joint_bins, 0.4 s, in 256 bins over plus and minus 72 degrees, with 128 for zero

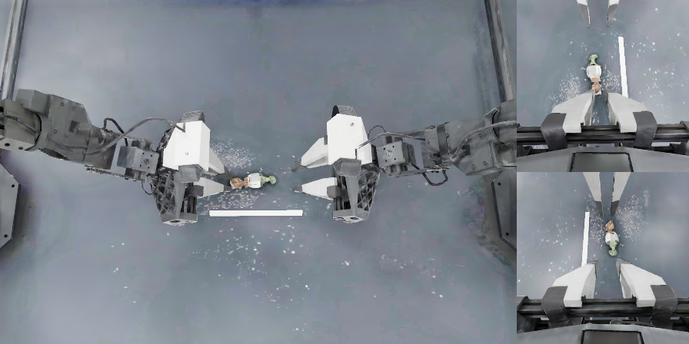R joints -13 10 55 -19 -29 9, 47 -75 52, -1 80 -60, 100 1 0, 26. L joints 11 13 47 28 -16 -18, 47 58 35, -1 -71 -70, -100 1 1, 15. Camera -169 -9 788, 29 1 -96, 0 -100 -1

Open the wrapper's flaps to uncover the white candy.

128 128 128 128 128 128 110 127 129 126 124 129 131 66
